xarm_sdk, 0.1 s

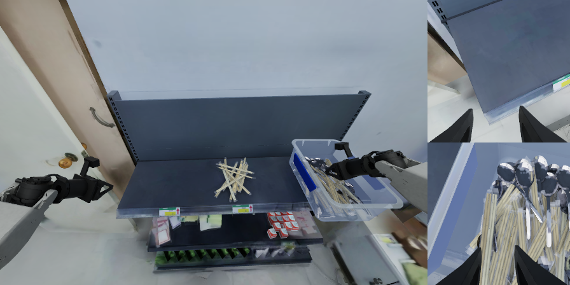R 607 -436 172, 54 20 -82, 30 -95 -3, 32. L 523 477 183, 62 -26 -75, -38 -92 0, 44. Base. Camera 154 62 707, 77 0 -64, 0 -100 0
right.set_servo_cartesian([607.4, -436.4, 172.0, -178.2, -35.0, 16.7])
right.set_gripper_position(306)
left.set_servo_cartesian([523.1, 476.7, 183.3, 179.8, -41.8, -22.3])
left.set_gripper_position(418)
base.move(0.0, 0.0, 0.0)

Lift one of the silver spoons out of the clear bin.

right.set_servo_cartesian([618.1, -447.4, 150.4, -178.1, -32.9, 16.6])
right.set_gripper_position(305)
left.set_servo_cartesian([523.1, 476.5, 183.4, 179.7, -41.8, -22.2])
left.set_gripper_position(414)
